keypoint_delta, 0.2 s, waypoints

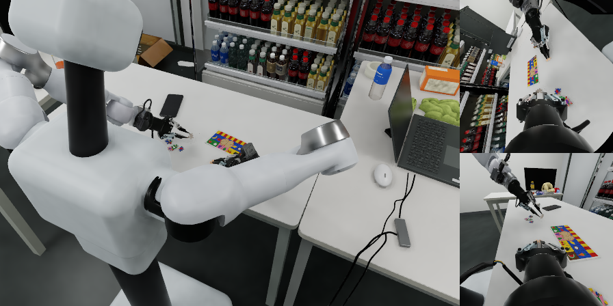R -60 969 909, -65 49 58, 66 0 75, 10. L -172 936 1025, 74 62 26, -43 73 -53, 18. Camera 978, 0 71 70, 100 0 0

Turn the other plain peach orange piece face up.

R500500500503500503497500496 L500501501495499512501503488
